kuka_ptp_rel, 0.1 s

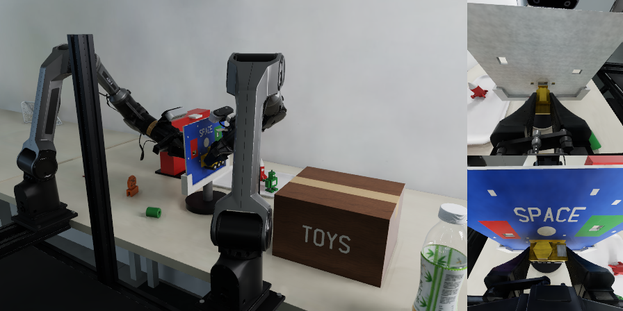R joints 20 111 -73 56 58 -106, 323 -13 149, -5 73 -68, 100 8 0, 62. L joints -6 112 -53 96 -66 -41, 316 59 146, 7 -92 -38, -100 -7 -1, 25. Camera -507 -614 491, 79 52 -31, 55 -84 0

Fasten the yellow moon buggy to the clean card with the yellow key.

R: PTP_REL {A1 0.26, A2 -0.02, A3 -0.11, A4 0.00, A5 -0.12, A6 0.25}
R: GRIP(20.4)
L: GRIP(0.0)
